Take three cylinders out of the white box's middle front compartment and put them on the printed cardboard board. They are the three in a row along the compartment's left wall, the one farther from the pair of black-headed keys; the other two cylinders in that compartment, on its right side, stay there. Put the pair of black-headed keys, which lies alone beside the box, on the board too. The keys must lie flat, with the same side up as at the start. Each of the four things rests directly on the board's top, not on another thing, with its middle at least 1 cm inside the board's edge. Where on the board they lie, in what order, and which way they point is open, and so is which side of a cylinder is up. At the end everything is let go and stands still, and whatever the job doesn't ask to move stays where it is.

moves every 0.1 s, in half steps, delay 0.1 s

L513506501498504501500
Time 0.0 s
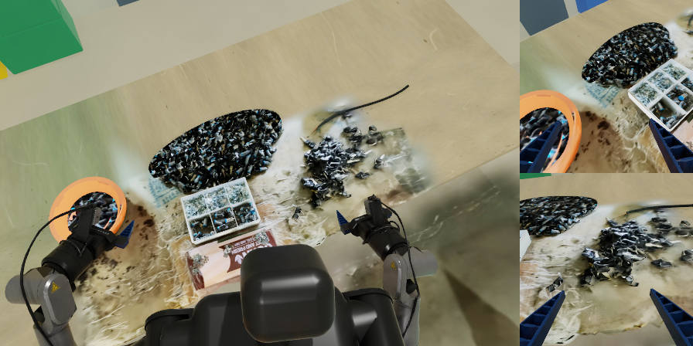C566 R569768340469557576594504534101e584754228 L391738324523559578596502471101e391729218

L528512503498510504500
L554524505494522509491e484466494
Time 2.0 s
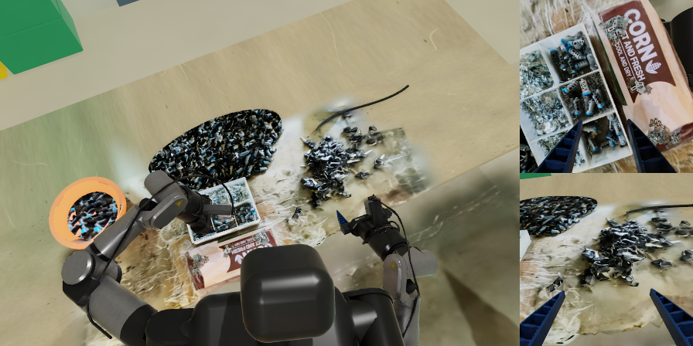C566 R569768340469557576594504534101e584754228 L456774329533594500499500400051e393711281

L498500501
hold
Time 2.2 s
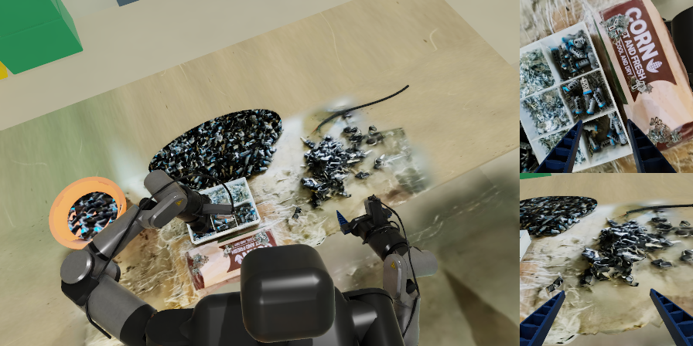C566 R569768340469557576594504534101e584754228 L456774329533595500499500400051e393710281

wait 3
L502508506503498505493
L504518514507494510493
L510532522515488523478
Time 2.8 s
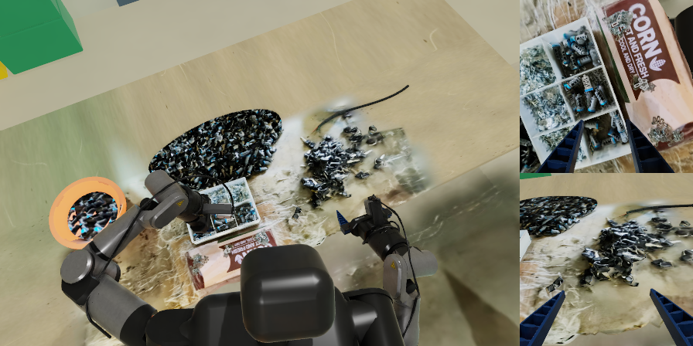C566 R569768340469557576594504534101e584754228 L456776330529596503502502400045e394711282

L511542531522482533481e529484541
L515542531523484535480e541482552
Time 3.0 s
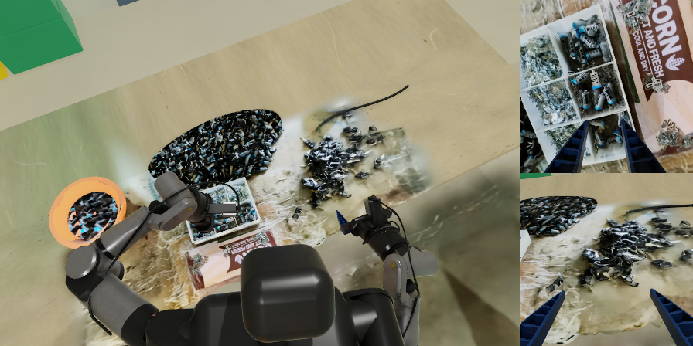C566 R569768340469557576594504534101e584754228 L456779333520597510508508401033e396711284

L512540533524484537489
L512532521516490525495
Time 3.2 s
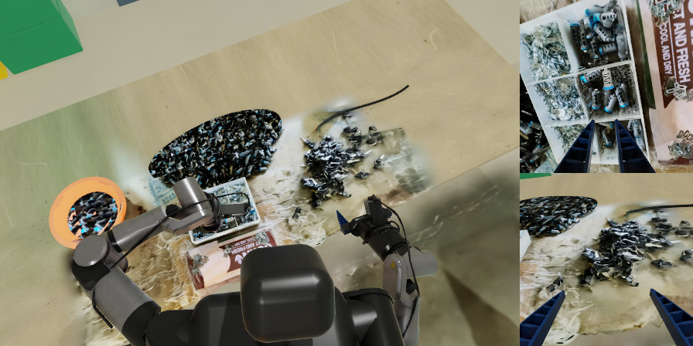C566 R569768340469557576594504534101e584754228 L457785338502598522515521403018e401710290

L512522511509498513500
L503510508504498507500e515482516
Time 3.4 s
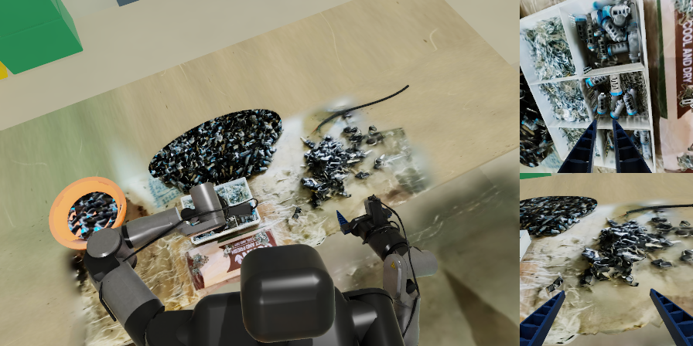C566 R569768340469557576594504534101e584754228 L458786339498597524515524404018e404711293

L503504501e507478510
hold
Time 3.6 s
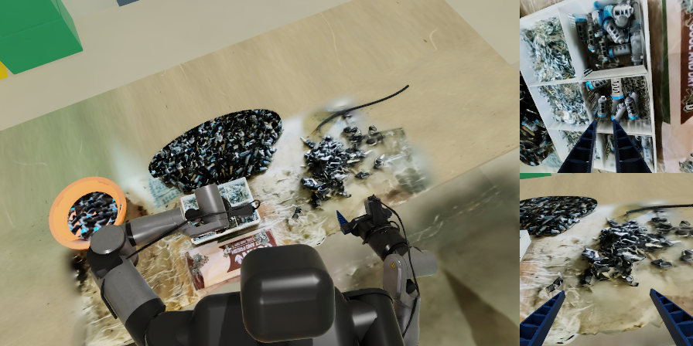C566 R569768340469557576594504534101e584754228 L458788339496597525515526405018e405710294

hold
hold
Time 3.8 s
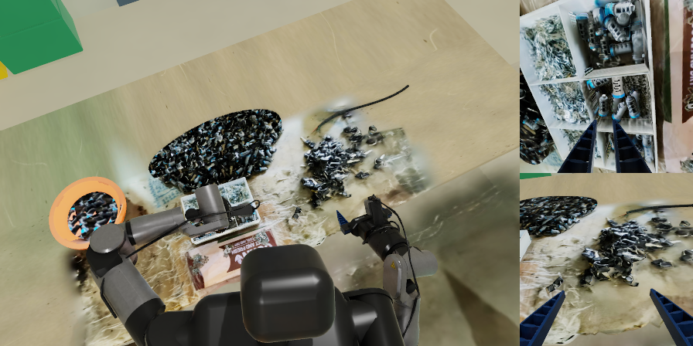C566 R569768340469557576594504534101e584754228 L458787339496597526515526405018e406709295

hold
L501508504497500507500
L500516507494498513500
L500524507491496523500
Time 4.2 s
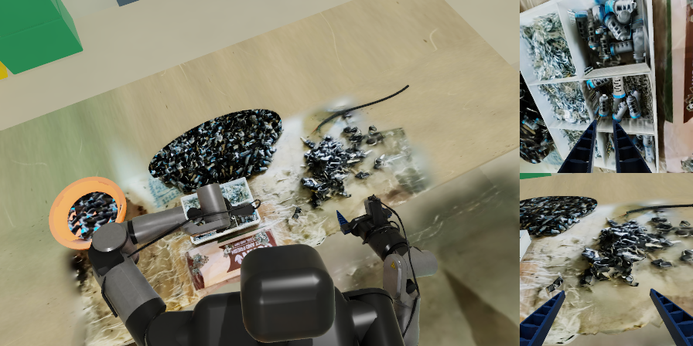C566 R569768340469557576594504534101e584754228 L458789340491597524515525404018e409710297

L497530507489494531500e580486548
L497530507493496519500e556478535
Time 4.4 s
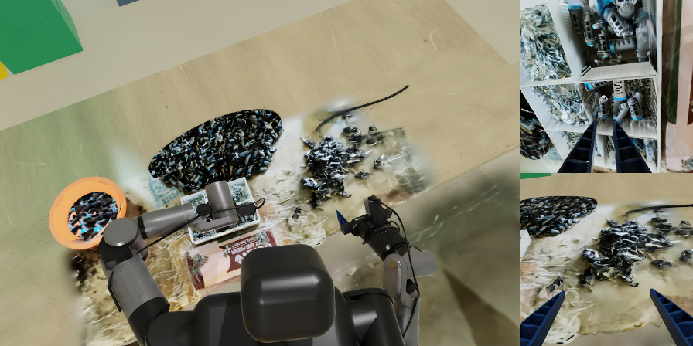C566 R569768340469557576594504534101e584754228 L458792340481596519515522404018e415709300

L495524511500500507500
L492526505
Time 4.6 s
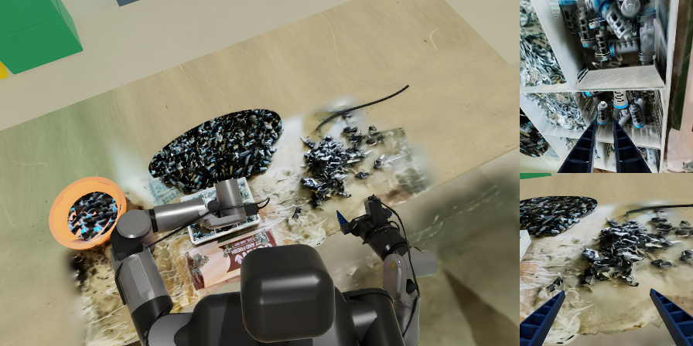C566 R569768340469557576594504534101e584754228 L457795341478596519514522404018e419708302

L495528503
L497522502e510480508
